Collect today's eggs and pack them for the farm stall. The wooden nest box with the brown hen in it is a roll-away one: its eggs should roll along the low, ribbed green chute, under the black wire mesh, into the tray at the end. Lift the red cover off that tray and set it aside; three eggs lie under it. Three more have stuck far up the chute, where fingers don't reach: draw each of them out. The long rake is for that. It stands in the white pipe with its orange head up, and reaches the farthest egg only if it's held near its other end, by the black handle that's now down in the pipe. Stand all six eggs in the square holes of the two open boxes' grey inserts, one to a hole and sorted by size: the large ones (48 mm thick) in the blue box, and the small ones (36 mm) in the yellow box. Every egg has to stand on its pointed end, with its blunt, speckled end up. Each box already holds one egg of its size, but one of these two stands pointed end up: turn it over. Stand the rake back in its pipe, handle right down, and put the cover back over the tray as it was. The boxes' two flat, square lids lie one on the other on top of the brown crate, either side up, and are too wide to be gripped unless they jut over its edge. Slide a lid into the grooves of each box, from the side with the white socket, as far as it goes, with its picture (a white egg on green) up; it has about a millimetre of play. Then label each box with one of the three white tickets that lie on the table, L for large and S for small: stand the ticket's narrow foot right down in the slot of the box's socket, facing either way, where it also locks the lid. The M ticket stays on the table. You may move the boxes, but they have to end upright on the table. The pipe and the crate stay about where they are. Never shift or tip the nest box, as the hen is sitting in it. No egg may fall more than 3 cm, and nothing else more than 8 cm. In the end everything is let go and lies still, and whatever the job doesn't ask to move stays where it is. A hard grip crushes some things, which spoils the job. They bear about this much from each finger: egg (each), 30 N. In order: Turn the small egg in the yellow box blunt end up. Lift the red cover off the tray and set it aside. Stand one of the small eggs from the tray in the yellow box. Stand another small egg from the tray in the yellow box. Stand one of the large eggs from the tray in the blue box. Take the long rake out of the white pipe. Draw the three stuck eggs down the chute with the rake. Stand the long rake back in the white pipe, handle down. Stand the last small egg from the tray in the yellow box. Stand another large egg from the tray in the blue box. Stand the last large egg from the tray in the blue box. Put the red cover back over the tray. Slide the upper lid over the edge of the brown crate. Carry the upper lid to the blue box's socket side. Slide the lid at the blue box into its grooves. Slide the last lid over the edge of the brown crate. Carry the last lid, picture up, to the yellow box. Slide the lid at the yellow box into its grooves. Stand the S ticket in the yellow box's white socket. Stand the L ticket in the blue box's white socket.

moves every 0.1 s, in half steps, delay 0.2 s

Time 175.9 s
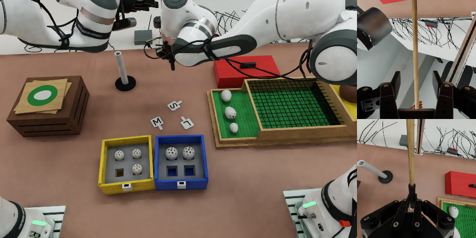C553 R493661449494592540598498520017e591574353 L476612469564545562424546545050e388561329

R495500505
R493500504
R493500502
R493500502
R495500503
R495502503
R496504501
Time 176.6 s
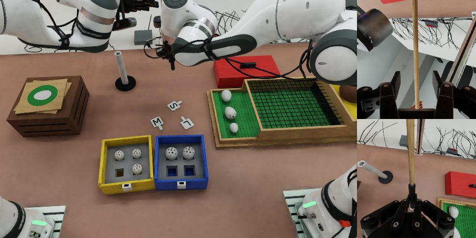C553 R493661450493591540598498520017e591574353 L476612469564545562424546545050e388561329

R496504501
R496504499
hold
hold
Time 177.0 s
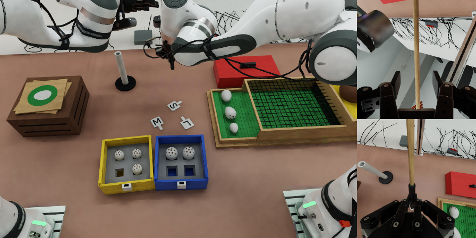C553 R492661450493591540598499520017e591575353 L476612469564545562424546545050e388561329

hold
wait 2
L503506503498502501500
L510510511
L523522524494502500500
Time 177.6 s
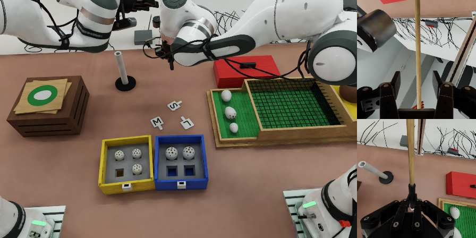C553 R492661450493591540598499520017e591575354 L476612469564545562424546545050e388561330

L535536540490502499500
L544542553490502499500
L554542563492502498500
L556538562
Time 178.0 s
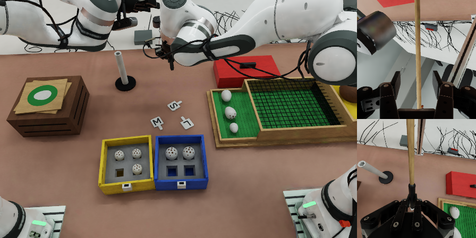C553 R492661450493592540598499520017e591575354 L478615471564549560423547544050e390563332

L554532555
L550526548
L543520542
L537512534
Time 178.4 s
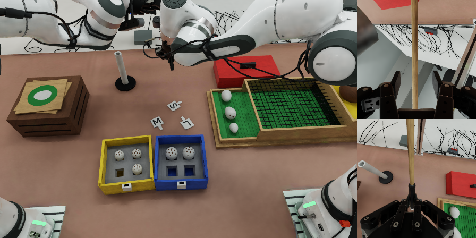C553 R492661450493592540598499520017e591575354 L483620477564550558424548543050e393569338

L530508528
L525506523
L520504518
L517504515
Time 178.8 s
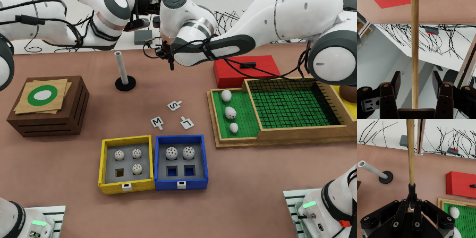C553 R492661450493592540598499520017e591575354 L486621479565549558424548543050e395572340

L517504515
L517506513
L517506513
L515506512500500500460
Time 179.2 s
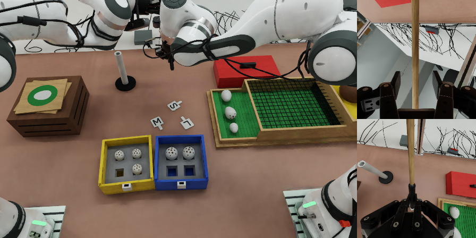C553 R492661450493592540598499520017e591575354 L486621480565549558424548543050e396573341

L510504509500500500460
L505502505500500500460
L500498502500500500465
L498498500500500500479
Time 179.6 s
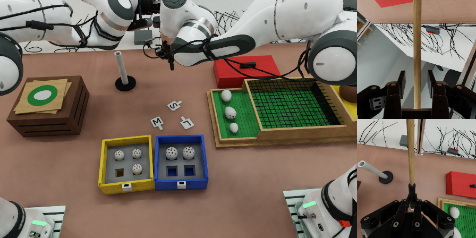C553 R492661450493592540598499520017e591575354 L488622481565549558424548543020e397574342

L496496499500500500489
L497498497500500500490
L497498497500500500490
L497498497
L497498497
L497498497
L497498497
L497498497
L497498497
L497498497
L497498497
L497498497
L497498497
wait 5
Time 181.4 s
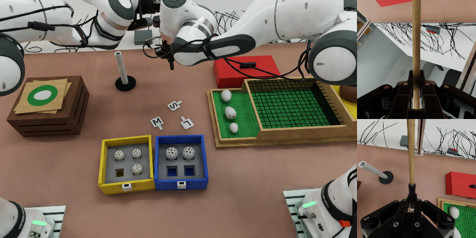C553 R492661450493591540598499520017e591575354 L488622481565549558424549543010e398575342

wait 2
R502502500
R504502501500500500528
R504502501500500500528
R504502501500500500528
R503502503500500502518
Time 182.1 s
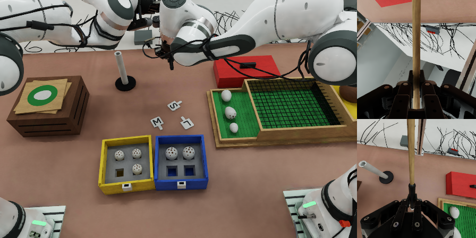C553 R492661450493592540598498520027e591575354 L487622481565549558424549543010e397574342

R501498502500500502505 L504502499
R499496504 L504502499
R498496501 L504502499
R496498501 L504502499
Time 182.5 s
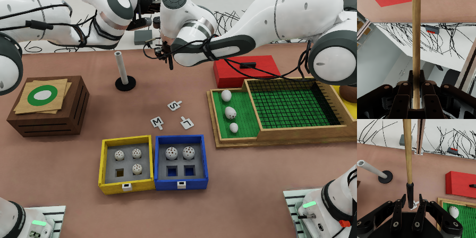C553 R492662450494592540598498520045e591575354 L487622481565549558424549543010e397574342

R496498499
R496500499
R496500499
hold
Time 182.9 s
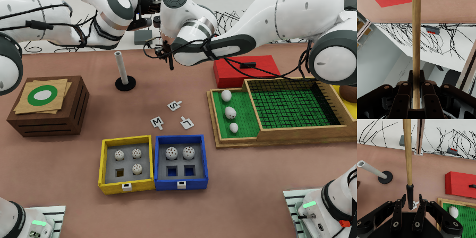C553 R492661450493591540598498520045e591575354 L488622481565549558424549543010e397574342

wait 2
R498490491
R500476485
R503444472
R507416458
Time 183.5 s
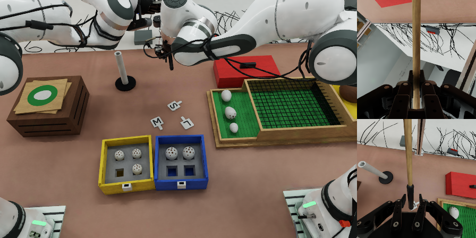C553 R492659450492591540598499521045e592573352 L488622481565549558424548544010e397574342

R513398450 L487492501506502500490
R517388442 L472484497510506501490
R517410451 L434464491523512500490
R516434461 L399446484532518498490
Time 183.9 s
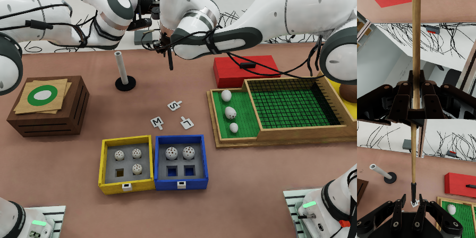C553 R491644444491591540598500521045e594569348 L486621481566547559425547547010e394573342

R512470476 L370430477539524500490
R509494488 L389440474532520502490
R506506493 L381434465535524501490
R505508497 L374430459541526500490
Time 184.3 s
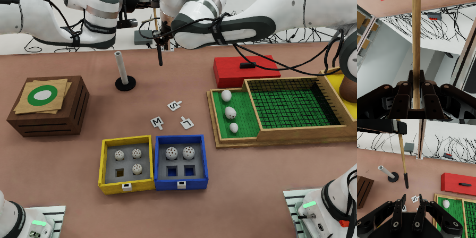C553 R493638440491591541598500521045e597565345 L470613481572535560431537562010e384568339

R505504497 L358424457548530500490
R502502499 L344420458549532500490
L340418457549532500490
L362436460543526501490
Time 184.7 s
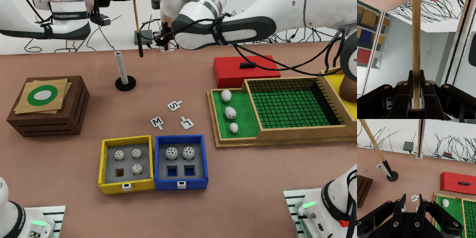C553 R494639440492591540598499521045e597565344 L453603478580521555441522578010e373562334

R498498501 L385456466537522499490
R497498503 L430490474525514500490
R497498503 L461516482515508500490
R497496503 L486532488507504498490
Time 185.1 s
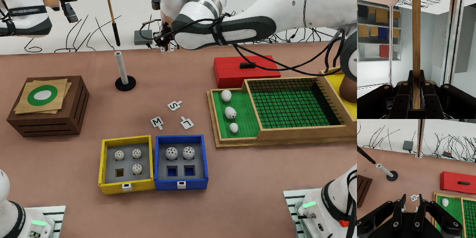C553 R494639440493592539598499520045e597565344 L433595474587511548452503587010e366558328

R497498503 L498538491
R497498503 L497532495
L496524501
L495512505
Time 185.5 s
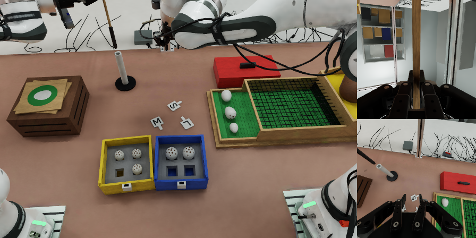C553 R494638440493592540598499520045e597565344 L432602472588510547453500588010e365558328

R496502501 L494502507
R496504501 L494498509
R496504501 L494496509
R496504501 L494496509
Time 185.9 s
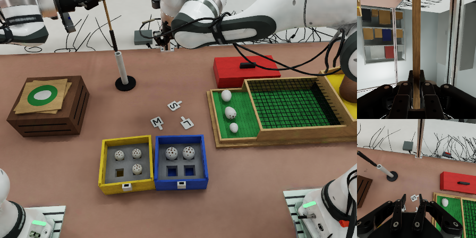C553 R494638440493592539598499520045e597565345 L432603471588510547453501588010e365558328

R496502501 L494496509
L492498508
L494498509
L496496507
L498494508
L500494506
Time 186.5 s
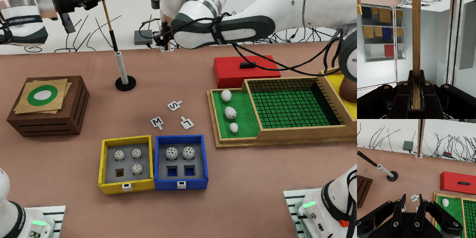C553 R493638440493592539598499520045e596565345 L431603472588509547453501588010e364559329

L501496504
hold
hold
hold
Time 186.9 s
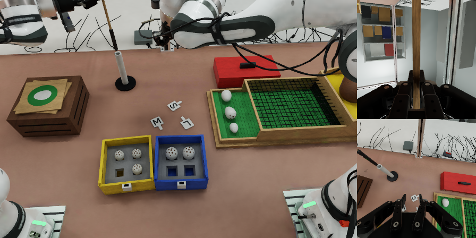C553 R493638440493592539598499520045e596565345 L431602473588508547453501588010e364559329

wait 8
L500504498
L500506498
L500512498
L500516498
L500522498
L500526498
L500528498
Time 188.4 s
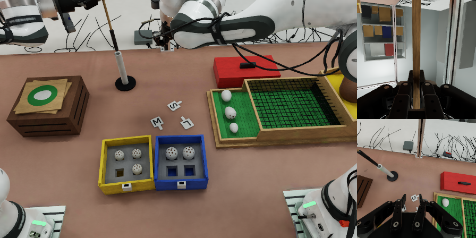C553 R493638440493592539598499520045e596565345 L431604473588508546453502588010e364559330

L501530496
L501528496
L501526494
L502520492
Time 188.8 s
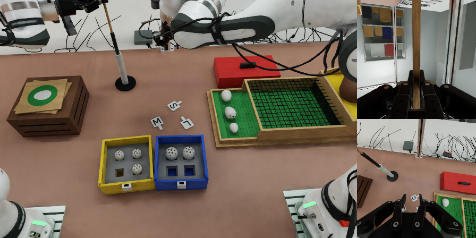C553 R493638440493592539598499520045e596565345 L431607473588508546454502589010e363560331

L502516492
L502510492
L502508492
L502506492
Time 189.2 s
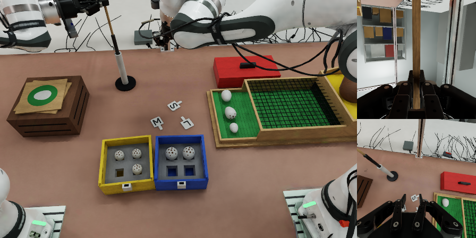C553 R493638440493592539598499520045e596565345 L431610473588508546454502589010e363561332

L500506492
L500506492
L500506492
L500504492
L500502494
L500498494
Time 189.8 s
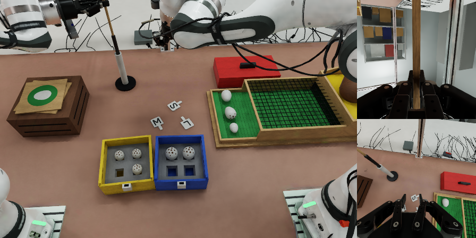C553 R493638440493592539598499520045e596565345 L431610473588508546454502589011e363561332

L499496496
L499496496
L499496496
L499496496
L499496496
L499498498
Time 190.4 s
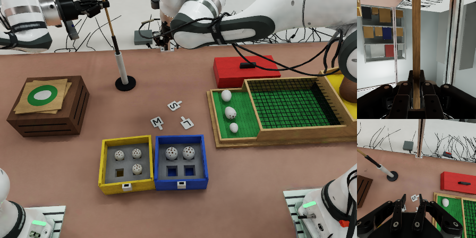C553 R493638440493592539598499520045e596565345 L432610473588508546453501589011e363561332

hold
hold
hold
hold
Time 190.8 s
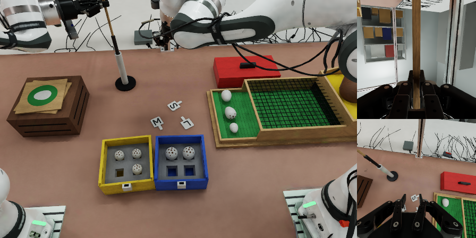C553 R493638440493592539598499520045e596565345 L431610472588508546453501588011e363560332

hold
R516508496499494498518 L500508500
R529516491497486495518 L500512500
R566538478494470492516 L502524499500500502490
R598554465490456489500 L503534497
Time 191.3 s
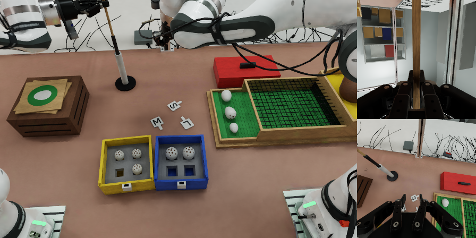C553 R494640440493592539597497525061e598564344 L431611472588508547453501588011e363560332

R632570451486444488500 L505546497
R656578439485436488500 L507556498504500501490
R667582427485430488500 L506572501
R668582423487430486500 L507584504
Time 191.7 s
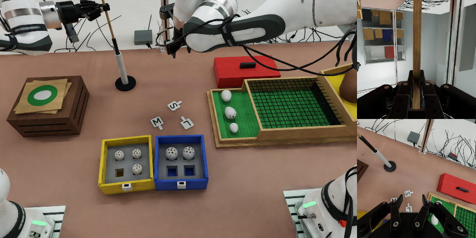C553 R508649438491595530587493548063e604560342 L431615471588509547453501588011e363561332

R667582421489430487500 L506598510
R661582421489430487500 L505606512
R658582425489428487500 L505610514
R656580431489428487500 L505618512
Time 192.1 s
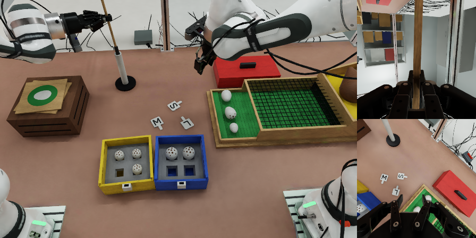C553 R533662429490598517562492578063e614555335 L432626470588509547453500588011e362563335

R655578434491430487500 L505612512
R654578438491430487500 L506602510
R645572442491434487500 L505582512
R634566446492440490500 L507568512
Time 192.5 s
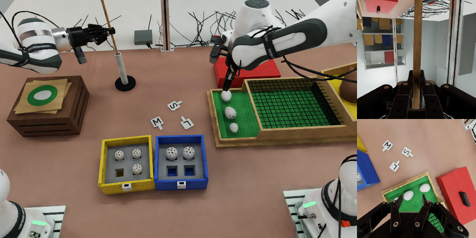C553 R557675420495600505527496596063e619552331 L431641470588510547452500588011e360567341

R600548456496454493500 L507552512
R575534466499466496500 L507544514
R541514477502480499500 L507534514
R521502489504488501500 L506528516
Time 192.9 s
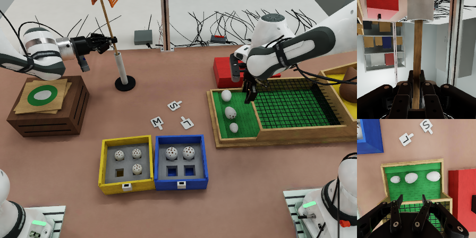C553 R575686414500600498499502600063e621551329 L431649469587510547452500588011e359571344

R512494495506494501500 L508522517
R509492498506498501500 L508518517
R509492498 L508516517
R509494496 L508514517
